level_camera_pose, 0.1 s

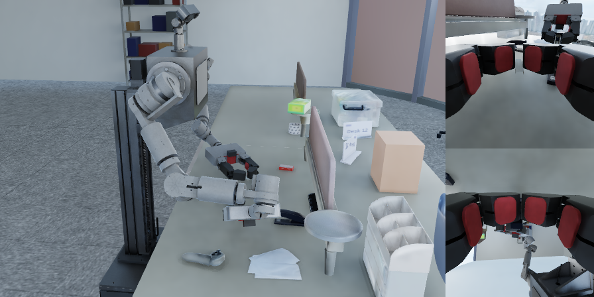R 72 816 1499, -11 50 86, -99 -1 -12, 1. L 115 785 1786, 44 13 -89, -90 4 -44, 2. Base. Head -7 49. Camera 868, 0 34 94, 100 0 0
R518704625489550586401499488001 L529696697544513411410504456002 B500500500 E500500

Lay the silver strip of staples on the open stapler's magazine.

R518704625489550586401499488000 L521695689527513405404503473000
